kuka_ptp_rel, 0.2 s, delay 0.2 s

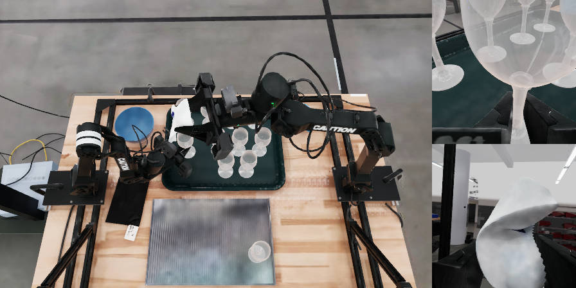R joints -4 103 105 14 -20 2, -12 84 537, -26 93 26, 97 25 8, 39. L joints 10 115 19 73 -32 -14, 148 121 48, 65 -68 -34, -72 -69 0, 8. Camera -302 4 1047, 42 1 -91, -1 -100 -1

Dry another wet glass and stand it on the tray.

R: GRIP(35.1)
L: PTP_REL {A1 -0.04, A2 -0.03, A3 0.01, A4 0.26, A5 -0.23, A6 -0.03}
L: GRIP(39.8)
